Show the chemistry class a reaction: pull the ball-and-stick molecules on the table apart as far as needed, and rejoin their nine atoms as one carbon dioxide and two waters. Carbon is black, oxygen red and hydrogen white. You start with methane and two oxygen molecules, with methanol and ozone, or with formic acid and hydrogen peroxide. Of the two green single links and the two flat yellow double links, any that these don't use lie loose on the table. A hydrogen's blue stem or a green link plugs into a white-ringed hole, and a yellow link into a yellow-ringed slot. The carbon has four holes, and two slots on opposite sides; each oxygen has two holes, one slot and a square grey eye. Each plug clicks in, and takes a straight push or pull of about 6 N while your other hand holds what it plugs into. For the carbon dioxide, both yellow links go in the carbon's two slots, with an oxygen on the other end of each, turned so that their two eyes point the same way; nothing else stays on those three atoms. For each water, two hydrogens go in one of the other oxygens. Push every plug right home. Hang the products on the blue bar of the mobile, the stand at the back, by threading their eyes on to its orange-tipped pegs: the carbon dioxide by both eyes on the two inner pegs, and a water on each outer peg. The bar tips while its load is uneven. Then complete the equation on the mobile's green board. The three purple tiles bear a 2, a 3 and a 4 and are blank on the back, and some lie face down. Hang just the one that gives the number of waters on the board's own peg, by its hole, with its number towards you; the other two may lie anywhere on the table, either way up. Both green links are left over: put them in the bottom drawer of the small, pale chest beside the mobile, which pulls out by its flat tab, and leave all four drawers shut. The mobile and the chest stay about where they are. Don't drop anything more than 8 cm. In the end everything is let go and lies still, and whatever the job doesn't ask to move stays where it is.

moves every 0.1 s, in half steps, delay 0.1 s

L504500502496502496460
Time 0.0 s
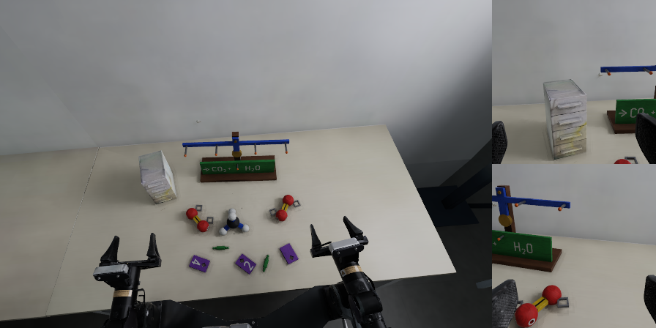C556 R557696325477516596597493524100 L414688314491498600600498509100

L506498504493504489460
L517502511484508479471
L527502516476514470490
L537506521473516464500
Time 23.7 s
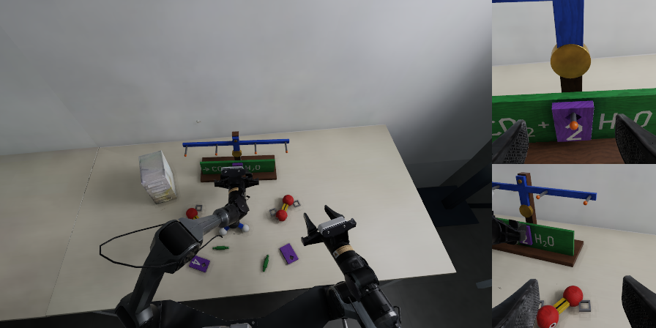C556 R547693334466530589593496537065 L485719390495536593600501506067

R441492542494484506500 L483422489
R443496538494484506500 L455454485494498500500
R439504535492482505500 L433482479492494501500
R437506533492482503500 L424496476490494501500
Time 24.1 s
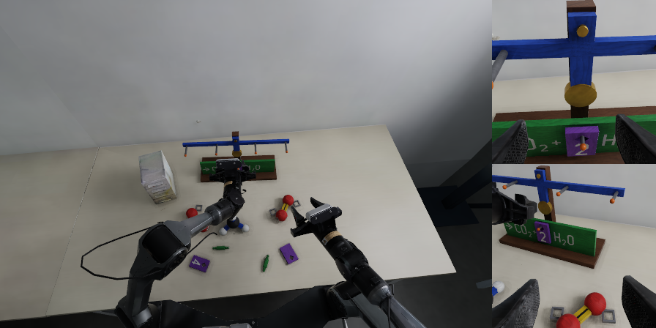C556 R537695341457537582589502546065 L479707388494538592600500507068

R436510529492480503500 L420500472490492499500
R436512525492480503500 L420502468490492499500
R434516523490480505500 L418506466490492499500
R453508516494486504500 L444504476492496497500
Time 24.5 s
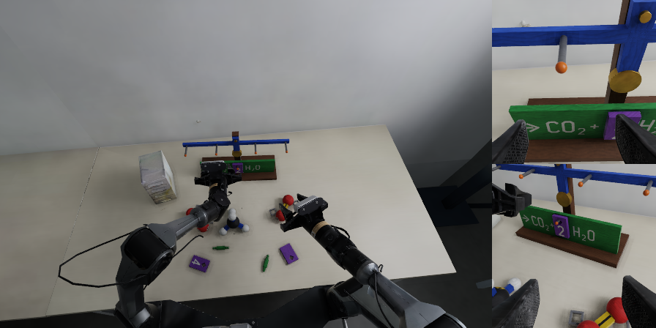C556 R528699345450542576585506553065 L467708385489543590599502511068

R453514512494486504500 L446506472492494497500
R449518512494484504500 L442506465492494497500
R439524513492482503500 L429508458490494497500
R453514510494486504500 L446506468494494498500
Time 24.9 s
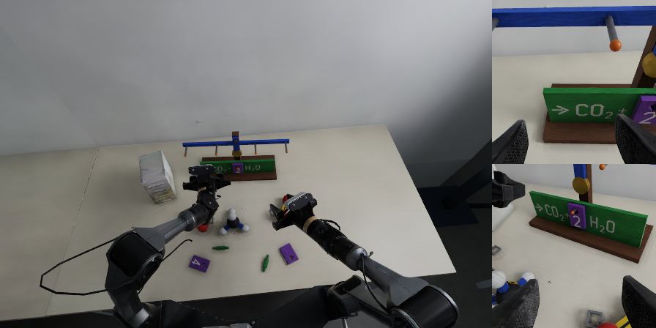C556 R521704346444547569581511558065 L457710380486548587599503514068

R453516508494486504500 L448506466494494496500
R449524506492486505500 L445510460492494497500
R441532506488484505500 L434512451492494497500
R456520505492486503500 L451508464494496498500
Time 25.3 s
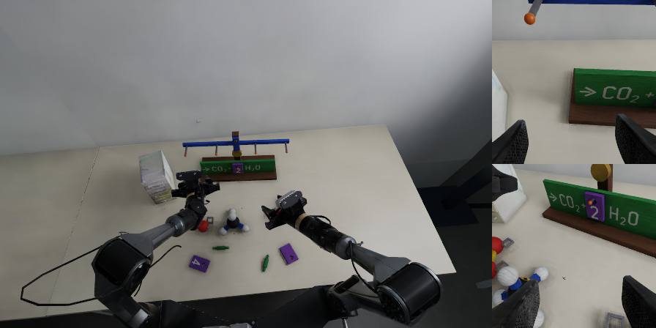C556 R514709347439550562576516563065 L447712374483552584598502518068

R456520501492486505500 L453510460494496498500
R452528498492486505500 L451512454492496497500
R444536498488484505500 L440518445490494497500
R458524499492488503500 L457512459494494498500
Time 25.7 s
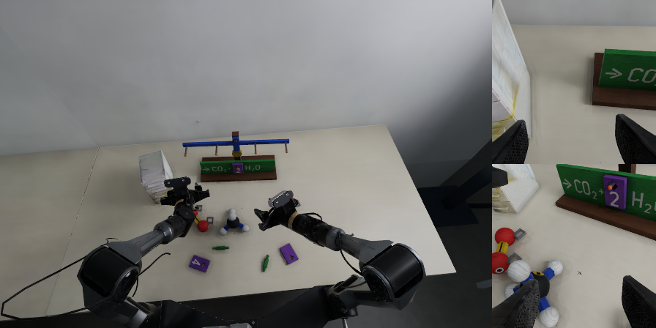C556 R507716347434554552571522567065 L437715366480557580597503522068

R458524497492488505500 L459514455494494498500
R456530493490486505500 L456516448494494496500
R449540488488484505500 L444522440490494495500
R461526491492488503500 L459516455494494498500
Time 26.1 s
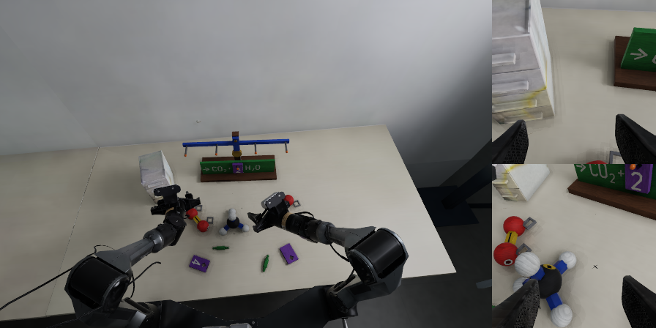C556 R502721346431556546568528568065 L430718359478560577597502526068

R461530487490488505500 L461518455494494498500
R457538485486486505500 L458522451494494498500
R453542482486484505500 L454526446492494497500
R455542481486484505500 L453536480494492500500
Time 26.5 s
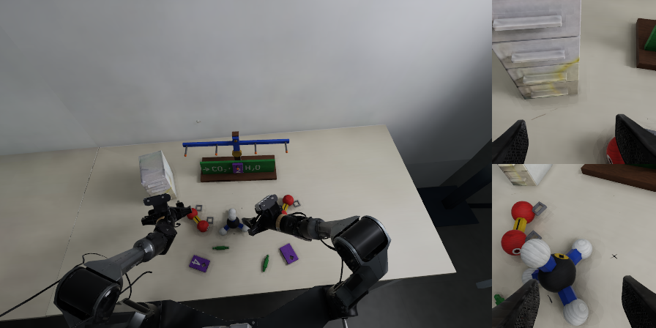C556 R496728343428558537563534570065 L423722351476564573595502530068

R458542479486486505500 L455544515498492502500
R467526483490490505500 L470534524
R479512490496492504500 L481534533
R486502497500494502500 L485530541
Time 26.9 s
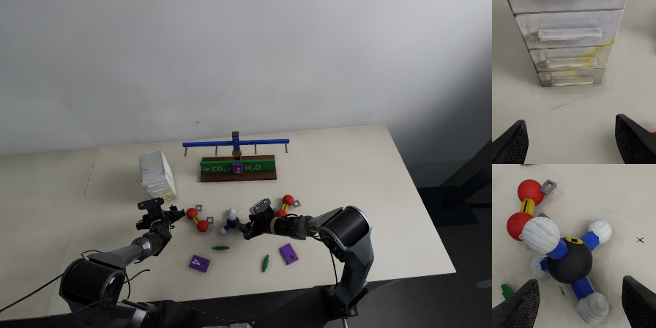C556 R491735340425560528559541570065 L416729351473566570594503533068

R488500499 L487530543504502500500
R488500499 L487526539
R490500497500496502500 L489520533
R490498499 L494510524
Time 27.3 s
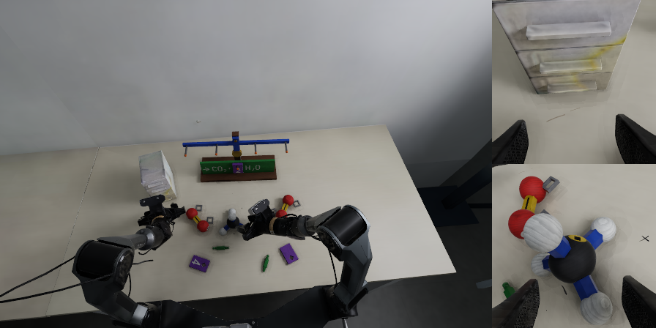C556 R490736340425560527558541570065 L414735357474567570595503532068

R492496501 L494506520
R492496501 L495506516504500500500
R492496501 L495508516
R494498500 L495508516504500498500
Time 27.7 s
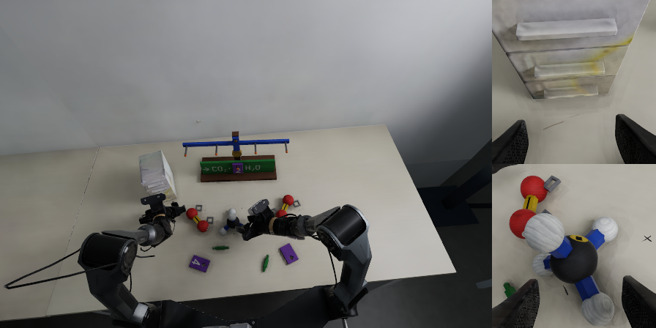C556 R490735340424560526557542571065 L414738359475567570595503532068

R496498500 L495508516
L495508516
L497504514
L497498510
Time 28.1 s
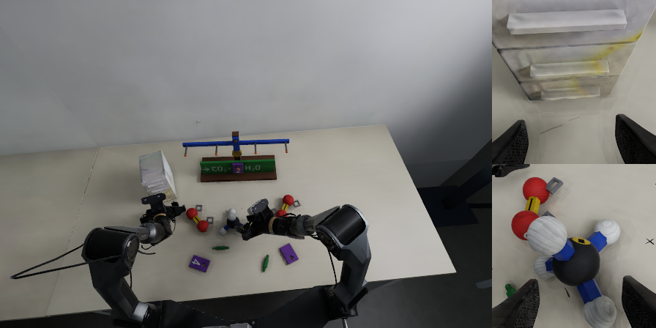C556 R489735340424559526557542571065 L413741361475567570595502532068

L497494508
L498492506
L498492506
L498494506
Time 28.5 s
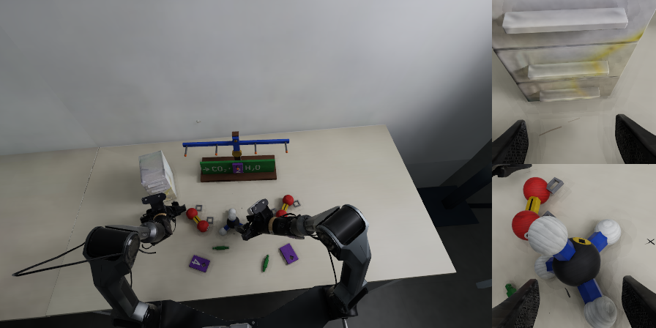C556 R489735340424559526557542571065 L413741361475567570595502532068

L498494504
L498496502
hold
hold
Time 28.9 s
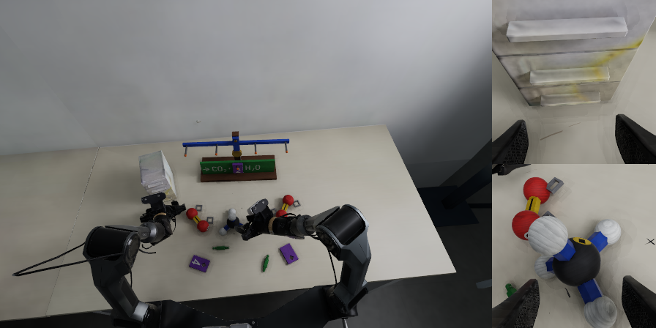C556 R489735340424559526557542571065 L413740362475566571595502532068

hold
L497508510
L494514520500500498500
L494518524
L494514522
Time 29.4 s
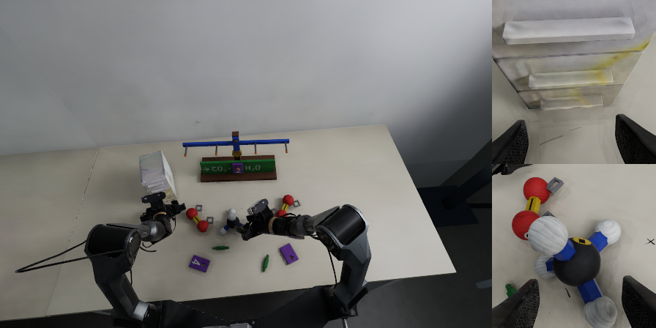C556 R489735340424559526557542571065 L413741363475566571595501532068

L495512518
L497508514
L497510512
L497510514
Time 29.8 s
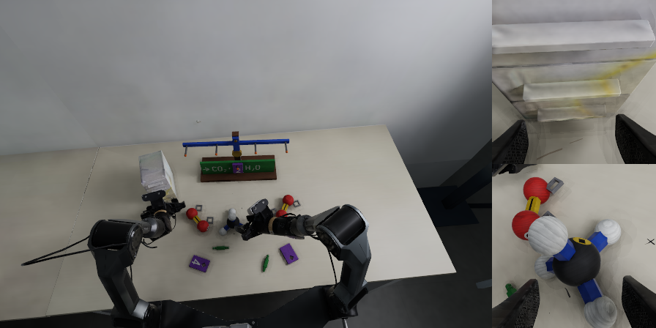C556 R489735340424559526557542571065 L412743366475566571595501532068

L497510514
L497508512
L500504506
hold
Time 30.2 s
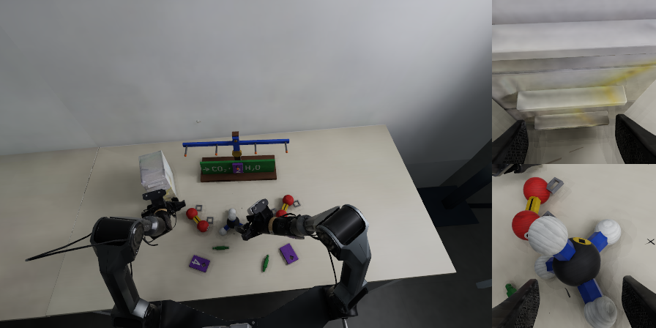C556 R489735340424559526557542571065 L411745368475566571595501532068

hold
hold
L500500502500498500460
L500500502500498500460
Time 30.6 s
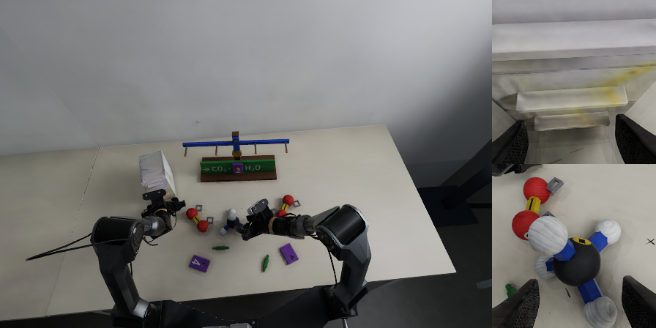C556 R489735340424559526557542571065 L411745368475566571595501532054

L500500500500498500460
L498500500500498500460
L498500500500498498460
L503502488
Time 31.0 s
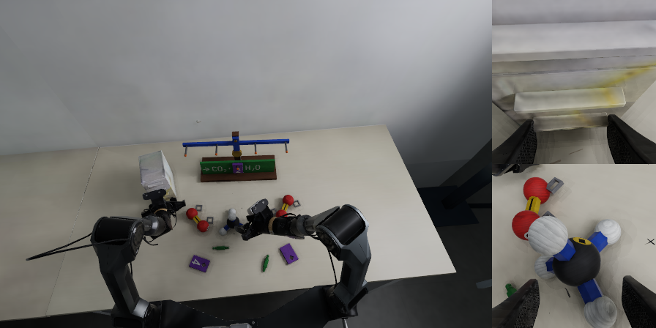C556 R489735340424559526557542571065 L411745368475566571595501532055

L506502474
L514502451
L519502431
L516502443
L514502447
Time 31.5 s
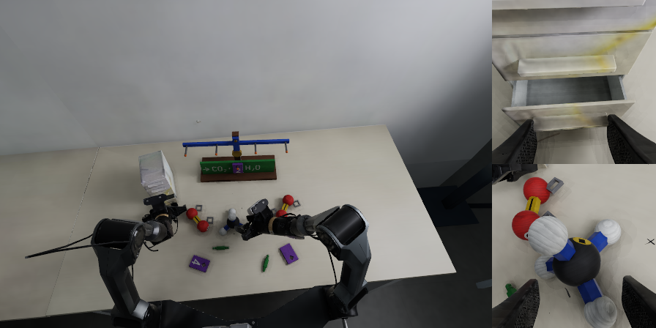C556 R489735340424559526557542571065 L414745361475565571595501532055

L512502449
L512502449
L512502453
L507502466
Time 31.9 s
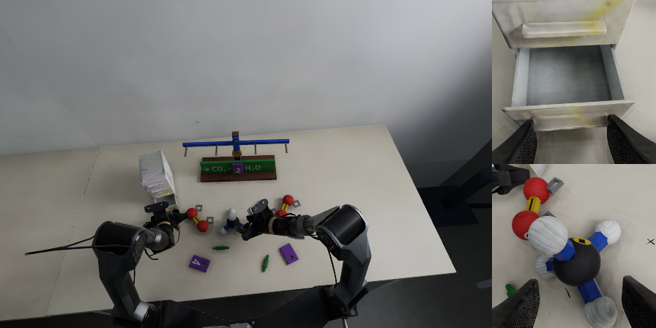C556 R489735340424559526557542571065 L416745355475565572595501532055

L504502470
L504502472
L504502470
L504502470
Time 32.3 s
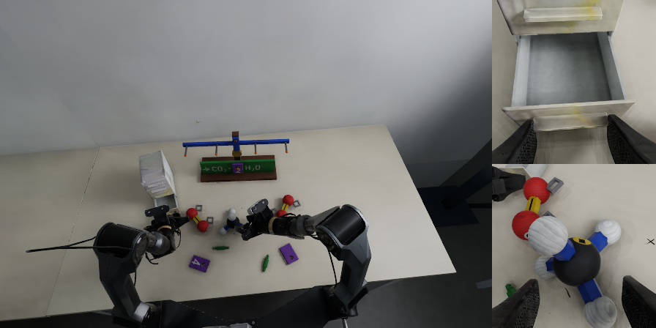C556 R489735340424559526557542571065 L417745352475565572595501532055

L504502470
L504502470
L502502476
L499500482
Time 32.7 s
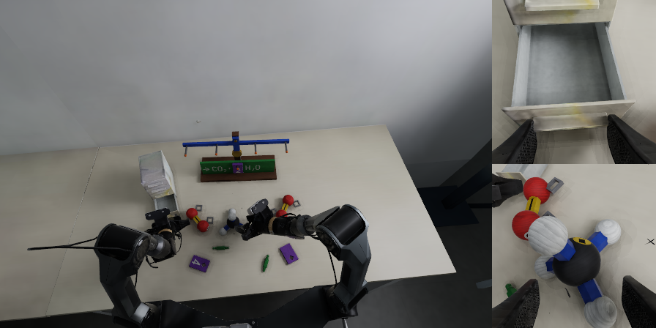C556 R489735340424559526557542571065 L418745349475565572595501532055

L499500486
L499500486498500498515
L499502488498500498515
L499502488498498500512
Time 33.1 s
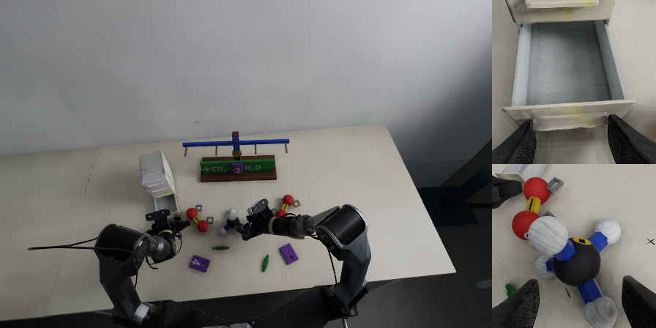C556 R489735340424559526557542571065 L418745349475565572595500532061

L501500492
L500498496
hold
hold
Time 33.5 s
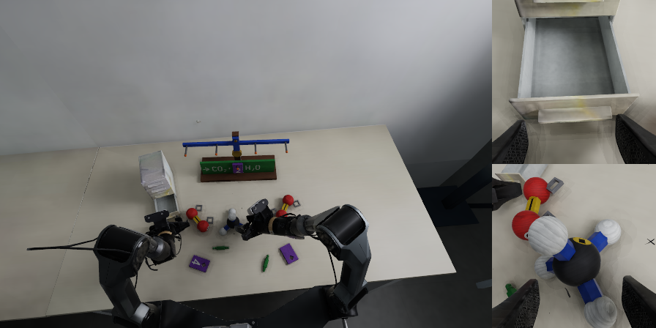C556 R489735340424559526557542571065 L417745347475566571594500534068

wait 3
R486508505
R473514510
R467518514
R477512514
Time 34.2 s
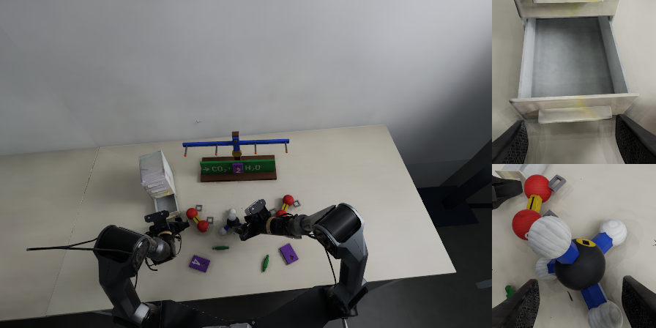C556 R486737340424560524556542571065 L417745347475566571594500533068

R481510513
R483510511502502500500
R485508511
R485508511
